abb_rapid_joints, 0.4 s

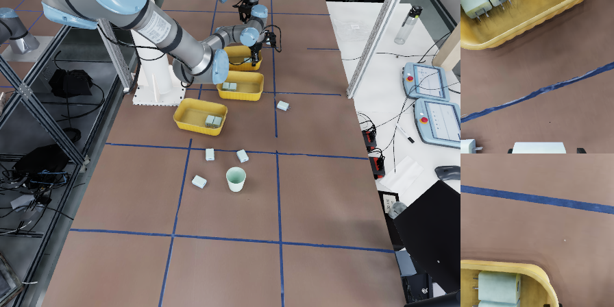R joints 28 -17 46 -72 112 62, 484 161 54, -2 10 -99, 16 -98 -11, 8. L joints -48 -97 -103 -106 -122 57, 459 449 92, 0 1 -100, -94 35 0, 62. Camera 440 -1126 1017, -4 57 -82, 100 6 -1
T_ROB_R: MoveAbsJ [27.7,-16.8,45.9,-72.3,111.9,61.9], vmax, fine, tool0;
T_ROB_R: g_MoveTo 8.0;
T_ROB_L: MoveAbsJ [-48.4,-96.7,-102.6,-106.3,-122.1,57.3], vmax, fine, tool0;
T_ROB_L: g_MoveTo 62.4;

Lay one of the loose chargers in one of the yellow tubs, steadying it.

T_ROB_R: g_MoveTo 0.2;
T_ROB_L: MoveAbsJ [-46.4,-99.0,-103.0,-104.5,-121.0,64.7], vmax, fine, tool0;
T_ROB_L: g_MoveTo 44.2;
